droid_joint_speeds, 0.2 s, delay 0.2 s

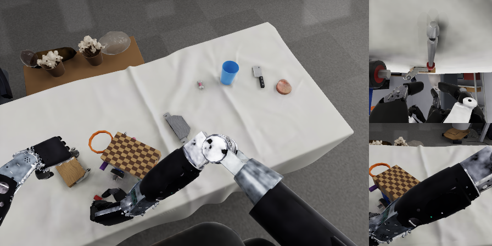R joints -96 -1 104 -76 71 16 11, 318 173 37, 69 55 -47, -63 78 -1, 22, tips 27 20 143, 16 64 141, 2 26 75, -14 30 76, -32 34 79. L joints -87 59 -100 -69 -26 -27 -7, 456 241 71, 15 6 -99, 35 -94 0, 73, tips -16 0 142, -7 94 137, 6 33 70, 22 35 69, 39 39 70. Camera 125 -7 764, 41 -18 -89, -39 -92 1

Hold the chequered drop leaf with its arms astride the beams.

[0.00, 0.00, 0.00, 0.00, 0.00, 0.00, 0.00, 0.71, 0.000, 0.000, 0.000, 0.000, 0.000, 0.000, 0.000, 0.000, 0.000, 0.000, 0.000, 0.000, 0.000, 0.000, 0.000, 0.13, -0.05, 0.09, 0.06, -0.09, 0.02, 0.03, 0.25, 0.000, 0.000, 0.000, 0.000, 0.000, 0.000, 0.000, 0.000, 0.000, 0.000, 0.000, 0.000, 0.000, 0.000, 0.000]
